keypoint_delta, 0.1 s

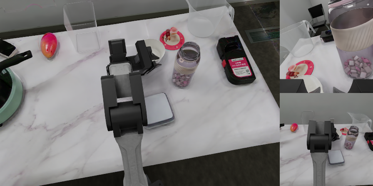R 70 760 518, 91 22 35, 28 31 -91, 26. Camera 804, 0 89 45, 100 0 0

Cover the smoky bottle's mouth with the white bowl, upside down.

R500500500501502496499499504
